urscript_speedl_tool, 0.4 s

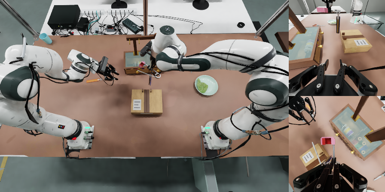R 44 784 526, -17 98 6, 58 5 81, 6. L -232 888 519, 74 67 -9, -12 0 -99, 44. Camera 1027, -1 93 37, 100 1 0

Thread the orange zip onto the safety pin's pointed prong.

speedl(in_tool([-0.001, 0.000, 0.000, 0.00, 0.00, 0.00]), a=5) # right
rq_move(254) # right
speedl(in_tool([-0.113, 0.015, -0.080, 0.09, -0.44, -0.12]), a=5) # left
rq_move(129) # left
